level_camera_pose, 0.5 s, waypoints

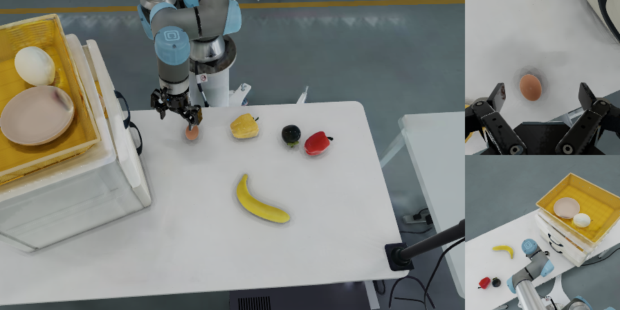R -158 842 553, -10 99 -6, -92 -7 37, 89. Camera 973, 1 88 47, 100 -1 0
R461711388490599494408493537089

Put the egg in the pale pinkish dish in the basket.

R469727397500600500400500505089
